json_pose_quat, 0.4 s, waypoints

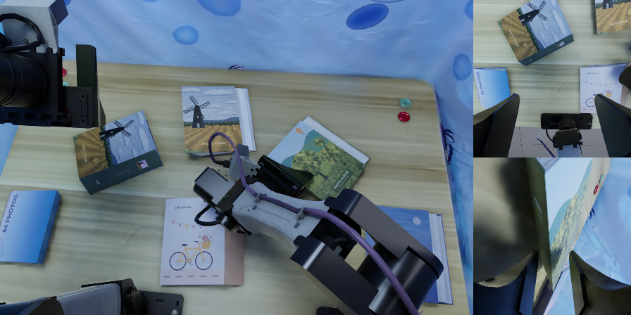R 277 -96 38, 69 -52 -51, 40 -31 86, 36. L 270 276 302, 47 1 -88, 0 -100 -1, 87. Camera 56 0 719, 36 6 -93, 8 -100 -4
{"right": {"position": [0.277, -0.096, 0.038], "rotation": [0.443, 0.778, 0.386, 0.224], "gripper": 0.036}, "left": {"position": [0.270, 0.276, 0.302], "rotation": [0.005, -0.970, -0.001, -0.244], "gripper": 0.087}}

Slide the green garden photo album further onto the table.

{"right": {"position": [0.251, -0.077, 0.062], "rotation": [0.443, 0.777, 0.389, 0.221], "gripper": 0.042}, "left": {"rotation": [0.004, -0.970, -0.001, -0.245]}}
